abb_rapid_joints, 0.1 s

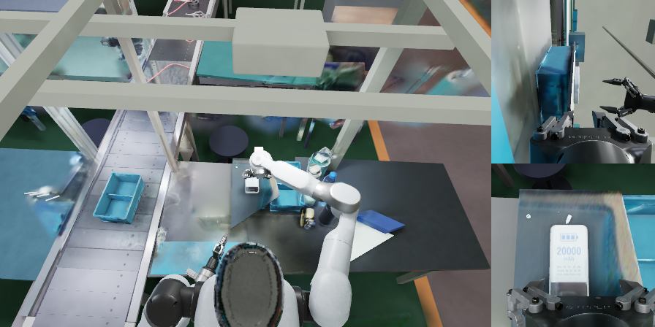R joints 22 73 -67 75 155 -32 70, 612 -26 194, 29 1 -96, 4 -100 0, 101. L joints 112 -65 -12 -108 -99 -8 31, 331 108 121, 94 -35 -1, 1 0 100, 27. Camera -82 11 1361, 56 2 -83, 5 -100 1
T_ROB_R: MoveAbsJ [21.5,72.8,-66.6,75.4,155.0,-31.9,70.3], vmax, fine, tool0;
T_ROB_R: g_MoveTo 100.9;
T_ROB_L: MoveAbsJ [112.1,-65.0,-12.3,-108.3,-99.3,-7.7,30.6], vmax, fine, tool0;
T_ROB_L: g_MoveTo 27.5;

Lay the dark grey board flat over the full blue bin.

T_ROB_R: MoveAbsJ [24.0,69.7,-65.6,80.8,157.9,-31.0,73.1], vmax, fine, tool0;
T_ROB_R: g_MoveTo 101.4;
T_ROB_L: MoveAbsJ [119.2,-62.3,-14.7,-116.9,-99.4,-9.0,29.3], vmax, fine, tool0;
T_ROB_L: g_MoveTo 28.8;
